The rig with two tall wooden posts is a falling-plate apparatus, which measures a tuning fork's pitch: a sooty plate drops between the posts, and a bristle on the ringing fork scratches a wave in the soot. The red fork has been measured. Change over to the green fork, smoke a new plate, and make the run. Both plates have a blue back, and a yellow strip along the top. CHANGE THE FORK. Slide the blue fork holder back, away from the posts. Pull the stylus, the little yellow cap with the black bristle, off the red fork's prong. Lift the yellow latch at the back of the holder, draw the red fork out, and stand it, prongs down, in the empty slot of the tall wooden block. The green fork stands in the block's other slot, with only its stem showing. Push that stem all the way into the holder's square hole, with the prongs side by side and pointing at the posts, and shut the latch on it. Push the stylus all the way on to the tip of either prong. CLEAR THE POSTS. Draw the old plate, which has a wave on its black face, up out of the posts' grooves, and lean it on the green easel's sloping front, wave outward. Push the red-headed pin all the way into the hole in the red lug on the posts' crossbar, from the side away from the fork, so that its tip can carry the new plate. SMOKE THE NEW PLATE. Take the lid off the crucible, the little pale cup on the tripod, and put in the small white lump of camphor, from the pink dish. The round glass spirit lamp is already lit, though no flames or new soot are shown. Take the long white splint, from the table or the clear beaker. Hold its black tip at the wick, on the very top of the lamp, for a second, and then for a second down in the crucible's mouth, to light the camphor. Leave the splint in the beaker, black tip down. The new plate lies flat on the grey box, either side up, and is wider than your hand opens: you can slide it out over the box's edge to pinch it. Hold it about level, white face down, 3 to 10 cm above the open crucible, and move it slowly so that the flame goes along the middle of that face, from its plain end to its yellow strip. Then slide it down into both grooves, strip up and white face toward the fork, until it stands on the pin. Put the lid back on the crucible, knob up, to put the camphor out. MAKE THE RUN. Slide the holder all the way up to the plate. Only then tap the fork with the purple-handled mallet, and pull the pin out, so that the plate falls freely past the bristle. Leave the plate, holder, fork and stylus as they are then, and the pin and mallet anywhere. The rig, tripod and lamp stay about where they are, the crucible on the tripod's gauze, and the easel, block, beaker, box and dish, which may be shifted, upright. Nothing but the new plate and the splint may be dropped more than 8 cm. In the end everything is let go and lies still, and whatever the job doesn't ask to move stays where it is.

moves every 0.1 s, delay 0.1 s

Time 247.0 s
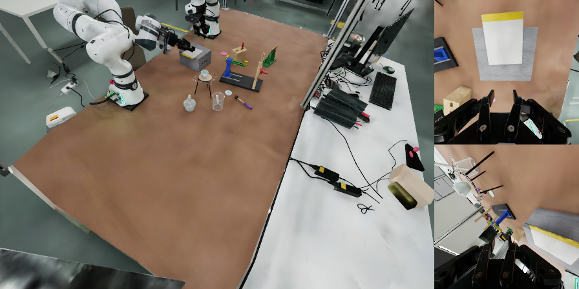C554 R477668568591540505466570562036e323606540 L490672622510598515417500556050e492544715

R463501505481489483500 L497501499
R463503505480490484500 L497501499
R463504504480490484500 L497501499
R463506505479490484500 L497501499
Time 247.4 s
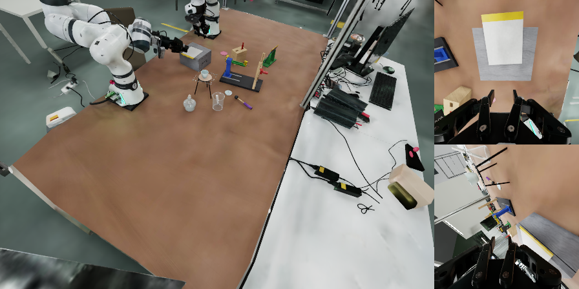C554 R466670572596526510472586543036e312613525 L490672622510598515417500556050e492544715

R463510508479490484500e489476459 L498501499
R462515509478491485500e496467469 L498501499
R461520511479493487500 L498501499
R459526511479494488500 L498501499
